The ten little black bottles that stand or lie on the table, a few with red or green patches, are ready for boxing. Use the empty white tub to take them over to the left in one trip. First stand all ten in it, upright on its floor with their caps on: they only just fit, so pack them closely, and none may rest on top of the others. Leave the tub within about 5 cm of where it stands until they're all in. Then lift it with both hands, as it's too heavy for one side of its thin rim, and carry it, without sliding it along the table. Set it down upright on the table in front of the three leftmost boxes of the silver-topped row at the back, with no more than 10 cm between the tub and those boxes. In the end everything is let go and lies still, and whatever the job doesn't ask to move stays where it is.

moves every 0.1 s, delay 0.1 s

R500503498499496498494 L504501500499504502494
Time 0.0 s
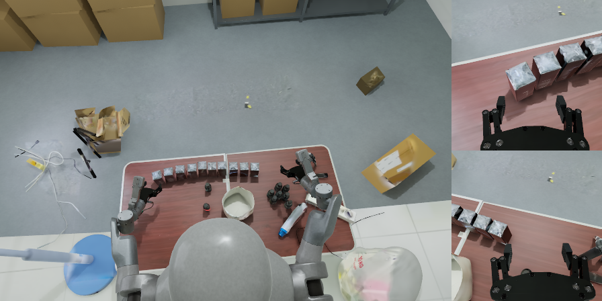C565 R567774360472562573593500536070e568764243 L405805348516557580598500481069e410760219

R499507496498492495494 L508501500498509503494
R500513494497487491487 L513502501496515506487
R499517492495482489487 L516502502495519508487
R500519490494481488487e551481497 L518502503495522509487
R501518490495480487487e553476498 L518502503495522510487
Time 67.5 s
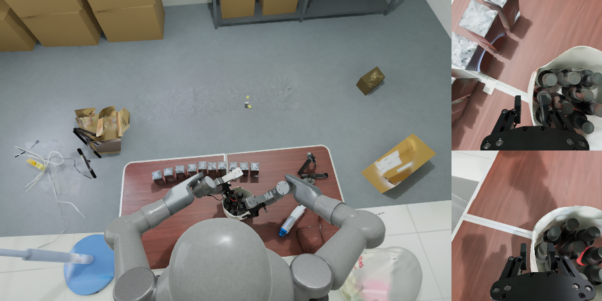C565 R515815313429565471463500593028e603722285 L502815343545586525548500412026e410738283

R499512498 L501513498
R499507499500500500472 L502507499501501501473
R499503499500500500472 L502503498500501501473
R499501499500500500484 L502500499500501500485
hold
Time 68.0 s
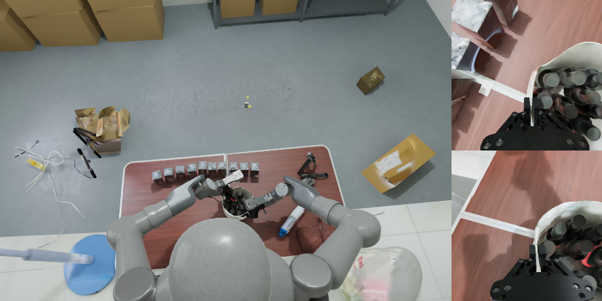C565 R514818312429564471462501593005e601724286 L502818342545586525548500412003e411739283

hold
R501500501
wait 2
R501493502 L500493500
R501487502 L500487500
R501485503 L500484502
R501486504 L499485502
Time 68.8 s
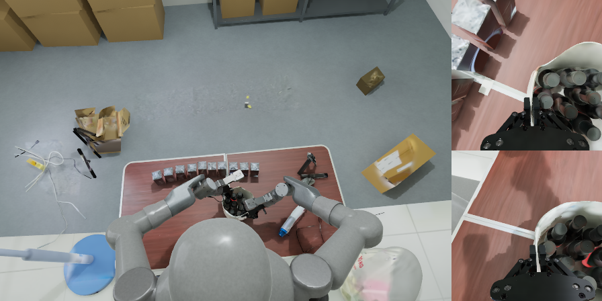C565 R514816311430564470462501593004e602723285 L502816342544586524547501412003e410738283

R501491504 L499491502
R501496504 L500495502
R501498503 L500498501
R501498503 L500498501
R501498503 L500498501
R501498503 L500498501
R501498503 L500498501
R501498503 L500498501
R493496504 L492496502
R485495504500502500496 L485495503500501500497
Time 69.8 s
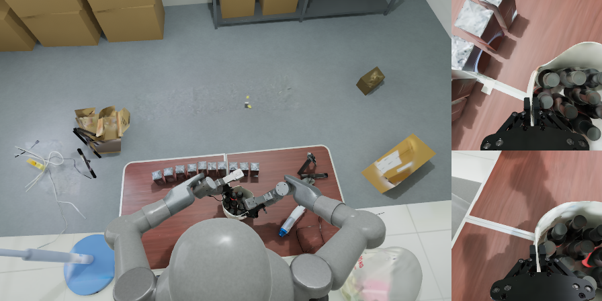C565 R513813311430565470462501593004e603722286 L501813342545586524547501412003e407736283

R471492505501503500496 L473492505500502500497
R463491505501503500496 L466491505501503500497
R455489506501504500496 L457491506501503500497
R451489506500504501496 L454491506500503500497
R448491506501504501496e478518509 L451493506500503501497
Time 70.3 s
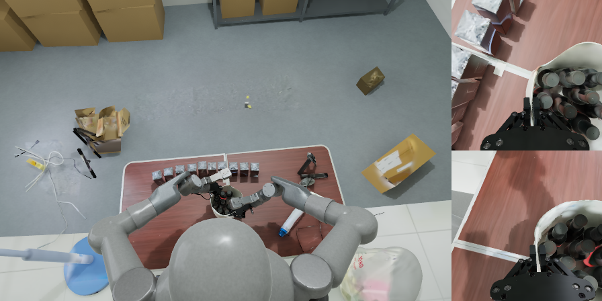C565 R494810311428565475468502595004e597726289 L484809343547586521541500409004e397729280

R448493506501504501496e476520508 L451495506501504501497
R447495504500504501496 L451498505500504501497
R448497505500504501496 L451500505500503501496
R447497506501505501496 L451500506500503500496e482492485
R447497505500505501496 L451500505500503500496e485494485
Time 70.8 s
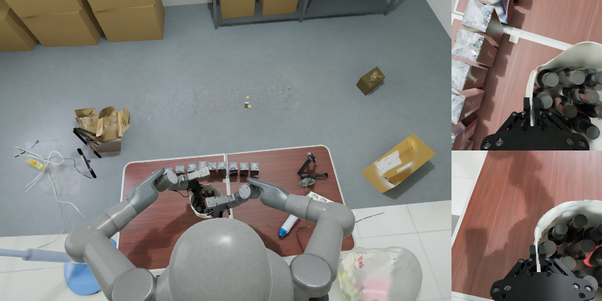C565 R468809312427565481475501597004e582734294 L460808344548586518533501406004e386721274

R448497505500504501496e463520504 L451500505500502500496
R448497506500504501496e461520501 L451500505500503501496
R447497505500505501496 L451500505500503501496
R447497505501505501496 L451500505500503501496
R449497505501504501496 L453500505500503501496
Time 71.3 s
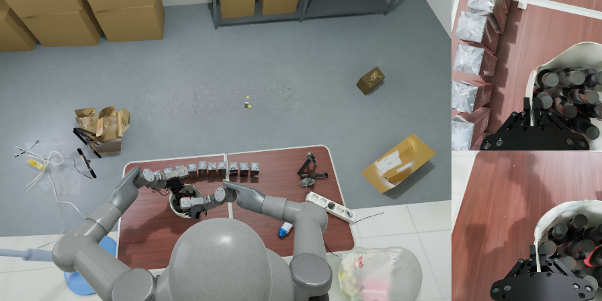C565 R442809313426566486483501598004e563741295 L437808345549586515527501404004e380718269

R452497505500504501496 L455500504500503501496
R463502504500504501496 L465505503
R473507504500503501497 L474510503500501500496e503508500
R485513503 L484516501e506511502
R492516502 L490519501
